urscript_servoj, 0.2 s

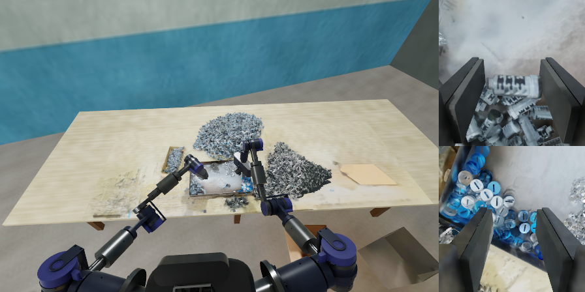R joints 153 -90 -77 -51 -10 112 -116, 634 -230 119, 1 0 -100, 85 53 1, 29. L joints 24 100 -48 -37 -30 81 -15, 675 49 72, 23 -13 -96, -55 -83 -2, 37. Camera -100 -60 1252, 67 -2 -75, -6 -100 -2
servoj([2.6765, -1.5747, -1.3459, -0.8831, -0.1822, 1.9559, -2.0307]) # right
rq_move(174) # right
servoj([0.4204, 1.7410, -0.8404, -0.6527, -0.5320, 1.4124, -0.2595]) # left
rq_move(151) # left

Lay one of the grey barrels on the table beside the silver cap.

servoj([2.6827, -1.5760, -1.3452, -0.8725, -0.1797, 1.9544, -2.0362]) # right
rq_move(177) # right
servoj([0.4184, 1.7397, -0.8426, -0.6544, -0.5331, 1.4127, -0.2626]) # left
rq_move(159) # left
